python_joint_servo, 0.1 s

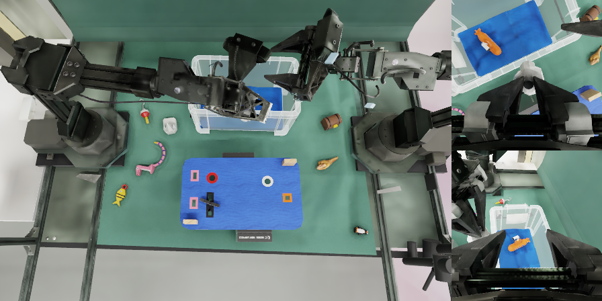R joints -3 -27 31 -34 23 26, 76 -65 331, 28 87 -40, 96 -23 18, 60. L joints -10 12 -15 25 80 -77, 8 -5 268, 38 -28 -88, -42 -90 11, 11. Camera -302 24 873, 30 2 -95, 2 -100 -1
right.servo_j([-0.053, -0.466, 0.533, -0.592, 0.405, 0.458])
right.gripper.move(0.060)
left.servo_j([-0.172, 0.212, -0.258, 0.438, 1.397, -1.344])
left.gripper.move(0.011)

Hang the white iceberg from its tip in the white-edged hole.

right.servo_j([-0.152, -0.376, 0.577, -0.758, 0.060, 0.538])
left.servo_j([-0.260, 0.207, -0.239, 0.514, 1.450, -1.435])
left.gripper.move(0.000)
